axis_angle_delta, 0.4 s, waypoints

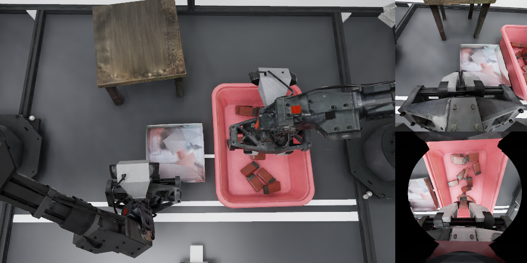R 1 -141 107, 0 0 -100, -1 -100 0, 22. L -31 110 53, 75 4 -66, 5 -100 0, 2. Camera -172 0 795, 29 -1 -96, 0 -100 1

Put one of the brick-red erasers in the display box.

right position: 4.0 12.8 -0.1; rotation: 0.08 -0.32 0.95 2.4; gripper: 1.1
left position: 0.0 0.0 0.0; rotation: 0.90 -0.35 -0.27 0.1; gripper: 0.0
